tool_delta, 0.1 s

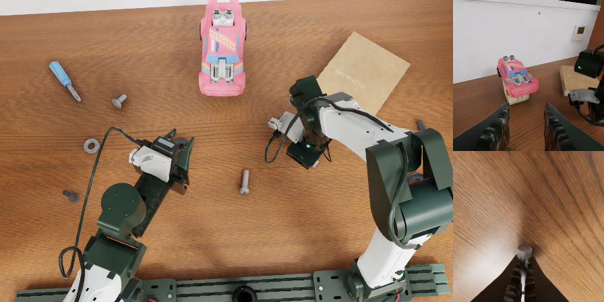R 179 873 299, 0 100 0, 64 0 77, 10. L -92 662 259, 44 9 89, 90 0 -44, 36. Camera 886, -1 94 33, 100 1 0

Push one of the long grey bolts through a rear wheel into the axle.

R523503463496511510494 L500500500500500500499
